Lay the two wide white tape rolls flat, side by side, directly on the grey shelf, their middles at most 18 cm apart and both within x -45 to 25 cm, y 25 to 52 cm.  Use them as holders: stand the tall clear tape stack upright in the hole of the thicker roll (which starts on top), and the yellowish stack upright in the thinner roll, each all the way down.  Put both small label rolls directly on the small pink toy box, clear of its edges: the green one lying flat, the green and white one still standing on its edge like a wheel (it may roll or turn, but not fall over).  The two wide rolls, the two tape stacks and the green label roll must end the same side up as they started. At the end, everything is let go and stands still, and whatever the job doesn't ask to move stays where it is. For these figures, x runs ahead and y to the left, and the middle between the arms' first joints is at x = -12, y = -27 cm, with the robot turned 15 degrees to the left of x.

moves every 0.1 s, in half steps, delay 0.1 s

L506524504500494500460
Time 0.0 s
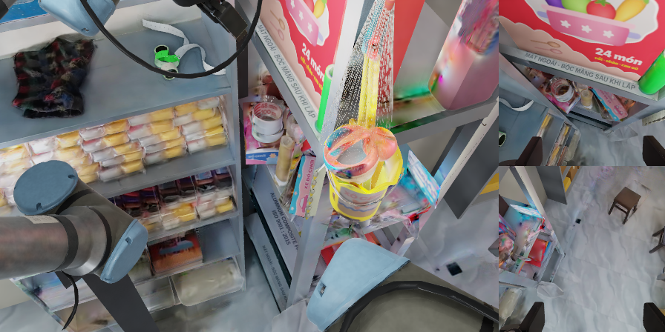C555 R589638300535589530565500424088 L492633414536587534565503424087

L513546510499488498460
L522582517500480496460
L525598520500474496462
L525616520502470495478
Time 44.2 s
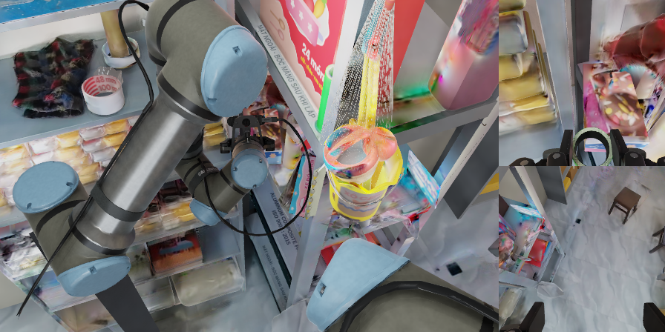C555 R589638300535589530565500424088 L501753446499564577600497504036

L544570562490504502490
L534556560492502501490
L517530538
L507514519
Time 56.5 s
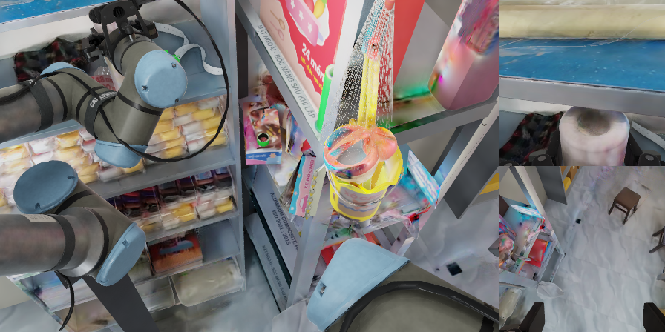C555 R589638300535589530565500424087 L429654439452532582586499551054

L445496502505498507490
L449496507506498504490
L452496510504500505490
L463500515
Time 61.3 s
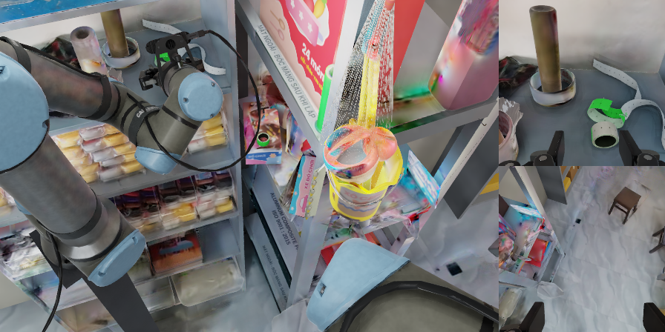C555 R589638300535589530565500424087 L452689450464549579591500541052

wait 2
L510516515496502500500
L522532528493504498500
L516558547492504497500
L502570555492504497500
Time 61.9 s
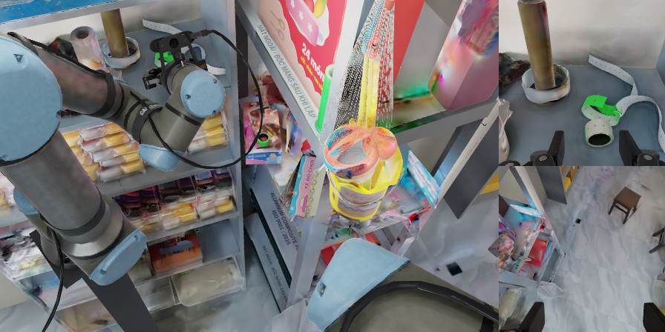C555 R589638300535589530565500424087 L454693453466551579592500540052

L487570555493502498500
L483560545
L483546534
L486538531
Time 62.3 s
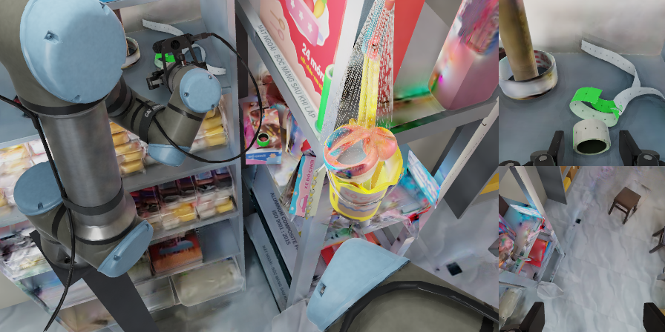C555 R589638300535589530565500424087 L452704462467554577592500539052

L492520518499500498460
L497508508499500498460
L500500500499500498460
L500502500500500500463
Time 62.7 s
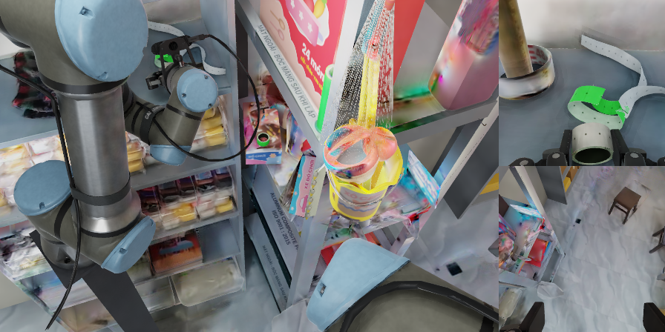C555 R589638300535589530565500424087 L451708465468555577592500539037

L500500500500500500463
L500500500500500500463
hold
hold
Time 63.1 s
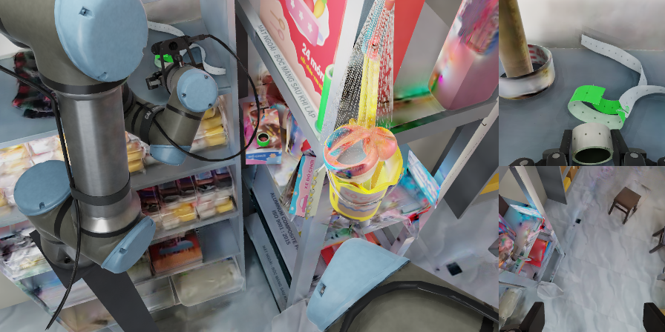C555 R589638300535589530565500424087 L451708465468555577592500539037

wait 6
L505486490
L511472479500502500490
L531460458501506502490
L543462446501508504490
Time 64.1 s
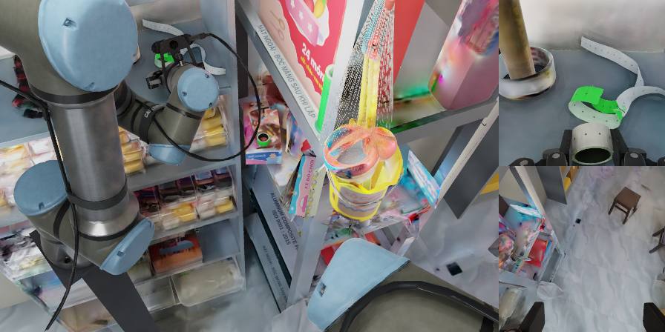C555 R589638300535589530565500424087 L452705463468555577592500538037

L566472427504514505490
L578482420505516507490
L585508421505520507490
L581524432505518507490
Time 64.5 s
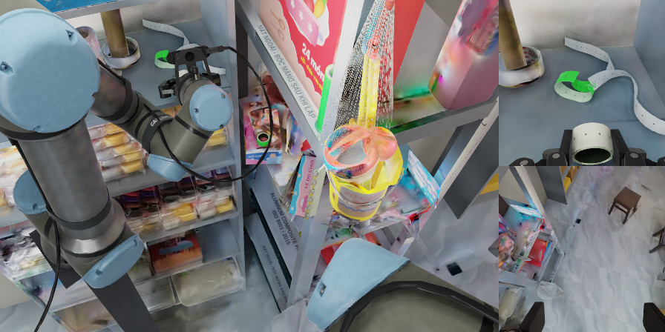C555 R589638300535589530565500424087 L464701450473552581595503530037

L576554448505520507490
L576570459507520506490
L573594478505520507490
L570604487505520507490
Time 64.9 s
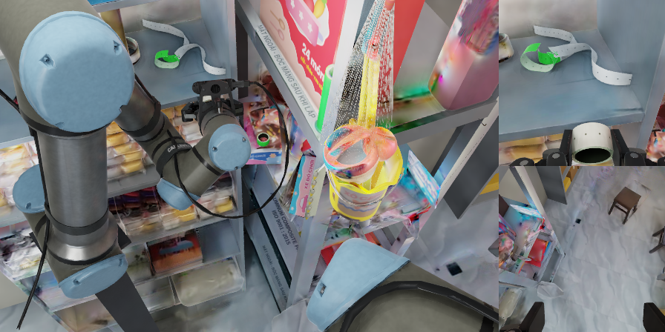C555 R589638300535589530565500424087 L478710440481549585598506518037

L567612501506520509490
L566612510505518507490
L565608524503516507490
L566604532501514508490
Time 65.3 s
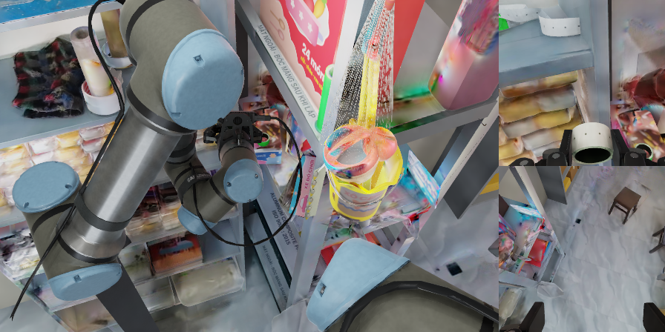C555 R589638300535589530565500424087 L490730441490545588599510507037

L565590539501514508490
L563580546498510507490
L559570558496508506490
L560568571494506507490
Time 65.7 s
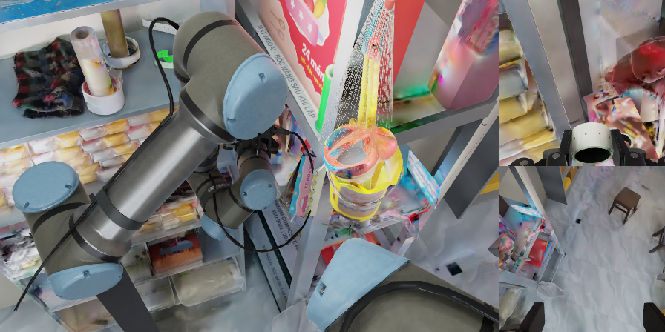C555 R589638300535589530565500424087 L502746448495545589599514499037

L552566583492506507490
L546566589490506508490
L528560581490504506490
L517554571491504506490
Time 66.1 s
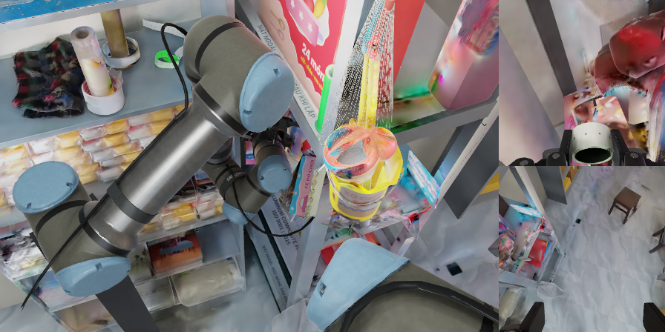C555 R589638300535589530565500424087 L512758463496549587598518494037

L506532538
L502514516
hold
hold
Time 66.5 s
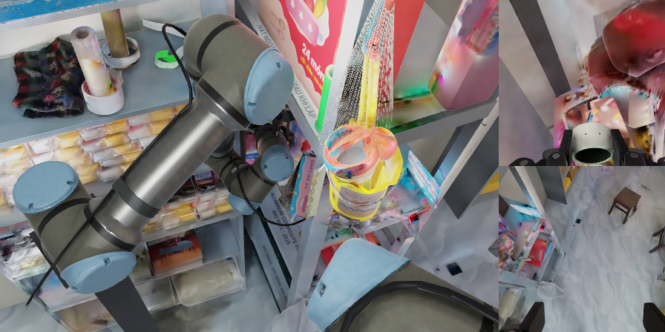C555 R589638300535589530565500424087 L513763470496552585598520492037

hold
L500500504
L500498511501502504490
L500516522499502503490
L501536530
L500554528496498500490
L500554522
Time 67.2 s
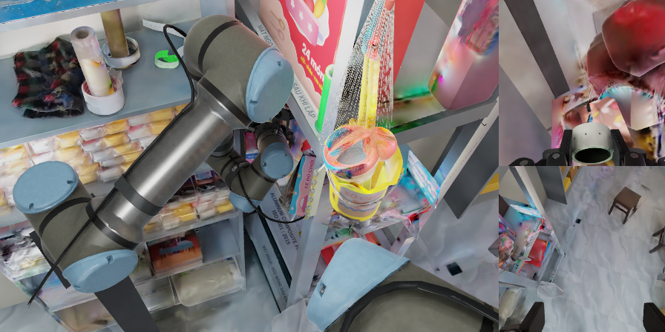C555 R589638300535589530565500424087 L513766473496552585597521491037

L499550509
L500546504
L500528500
L500512500
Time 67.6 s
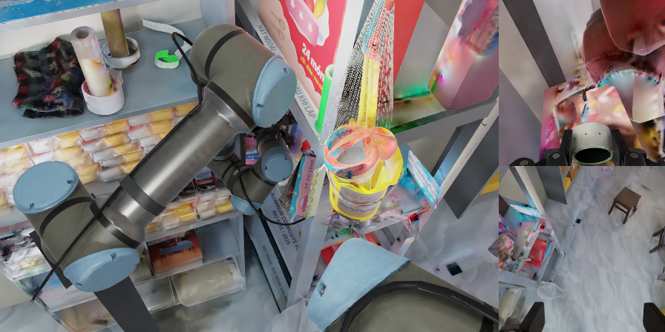C555 R589638300535589530565500424087 L513775475495553584597521492037

hold
hold
L500500500500500500514
L500500500498500501509
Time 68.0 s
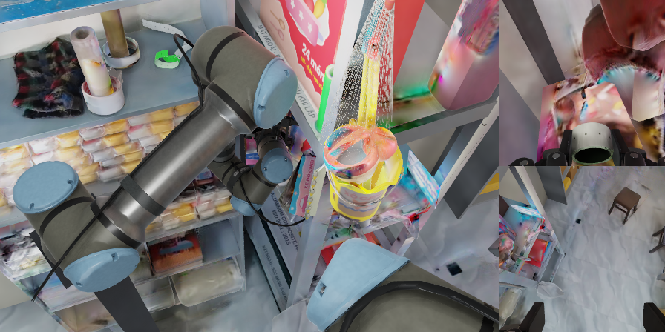C555 R589638300535589530565500424087 L513776475495553585597521492037

L500502500498500501509
hold
hold
hold
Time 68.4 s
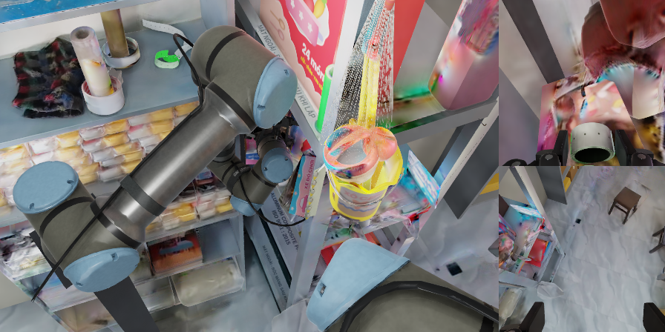C555 R589638300535589530565500424087 L513776475495554584597522492045

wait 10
L499484492
L500470483499500498500
L498464467
L498468458499500496500
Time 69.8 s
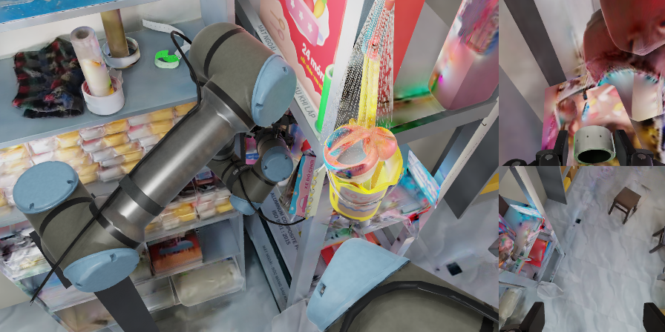C555 R589638300535589530565500424087 L513773474495554584598521492045

L497472432495500493500
L496472413494500490500
L491460394490500485500
L485448390489500483500
